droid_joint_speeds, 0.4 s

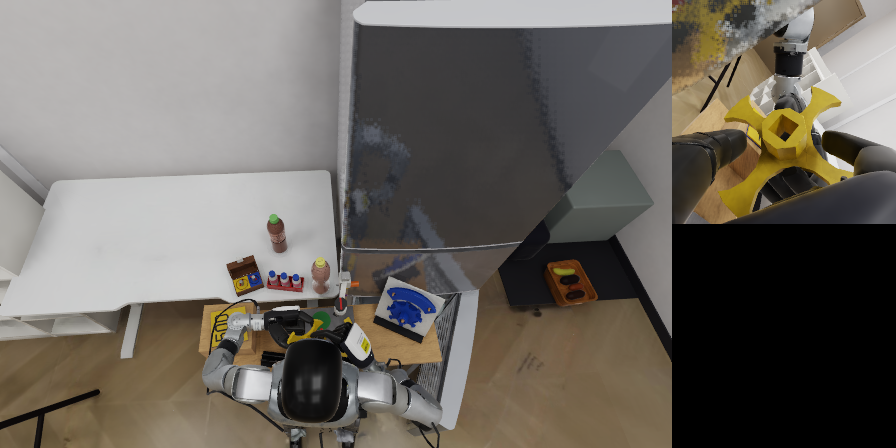R joints 13 -51 47 1 -55 -44 -71, 143 10 174, -1 99 -13, 56 11 82, 60, tips -18 84 194, -20 158 200, -18 100 111, -38 101 108, -57 105 101. L joints -9 42 -37 31 -52 -31 -76, 156 40 167, -66 -67 35, 65 -74 -19, 46, tips 10 91 194, 11 153 198, 12 102 112, 31 108 109, 50 113 101. Camera -126 -32 1278, 53 0 -85, 4 -100 2

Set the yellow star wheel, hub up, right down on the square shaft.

[0.00, 0.10, 0.03, -0.01, -0.02, 0.07, 0.07, 0.45, 0.000, 0.000, 0.000, 0.000, 0.000, 0.000, 0.000, 0.000, 0.000, 0.000, 0.000, 0.000, 0.000, 0.000, 0.000, 0.00, 0.00, 0.00, 0.00, 0.00, 0.00, 0.00, 1.00, 0.000, 0.000, 0.000, 0.000, 0.000, 0.000, 0.000, 0.000, 0.000, 0.000, 0.000, 0.000, 0.000, 0.000, 0.000]
